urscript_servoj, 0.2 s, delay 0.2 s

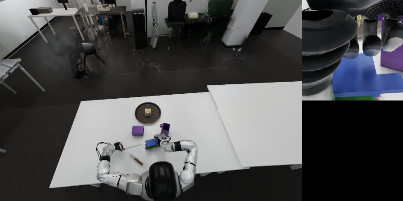R joints -74 -39 86 -23 48 69 -26, 307 -8 77, -6 27 -96, -98 -17 2, 51, tips -10 -71 134, -11 -135 132, 4 -79 86, 19 -84 84, 33 -87 74. L joints -42 79 -75 21 -33 2 -31, 273 274 40, -33 -57 -75, 85 16 -50, 13, tips -10 82 132, -12 108 132, -1 79 85, 14 83 83, 28 83 77. Camera -73 42 1062, 64 -2 -77, -6 -100 -2
servoj([-1.2901, -0.6840, 1.4999, -0.4010, 0.8458, 1.2064, -0.4478]) # right
rq_move(103) # right
set_thumb([-0.010, -0.071, 0.134]) # right
set_index([-0.011, -0.135, 0.132]) # right
set_middle([0.004, -0.079, 0.086]) # right
set_ring([0.019, -0.084, 0.084]) # right
set_little([0.033, -0.087, 0.074]) # right
servoj([-0.7317, 1.3871, -1.3026, 0.3705, -0.5721, 0.0265, -0.5395]) # left
rq_move(216) # left
set_thumb([-0.010, 0.082, 0.132]) # left
set_index([-0.012, 0.108, 0.132]) # left
set_middle([-0.001, 0.079, 0.085]) # left
set_ring([0.014, 0.083, 0.083]) # left
set_little([0.028, 0.083, 0.077]) # left

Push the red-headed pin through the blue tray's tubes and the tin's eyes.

servoj([-1.2818, -0.6765, 1.5041, -0.3969, 0.8317, 1.1997, -0.4436]) # right
rq_move(240) # right
servoj([-0.7333, 1.3888, -1.3059, 0.3751, -0.5774, 0.0372, -0.5379]) # left
rq_move(255) # left
